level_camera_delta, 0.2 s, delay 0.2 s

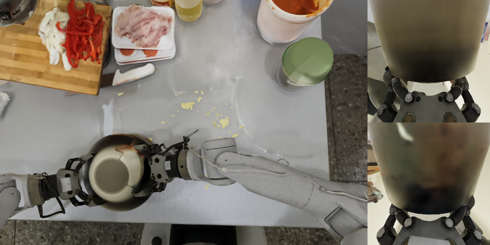R -188 736 -27, -93 35 -10, 14 11 -98, 116. L -259 732 -40, 92 35 18, -15 -11 98, 114. Camera 855, -7 99 13, 100 7 0

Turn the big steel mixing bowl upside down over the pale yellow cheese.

R493499506490499501494 L506502510491501496495
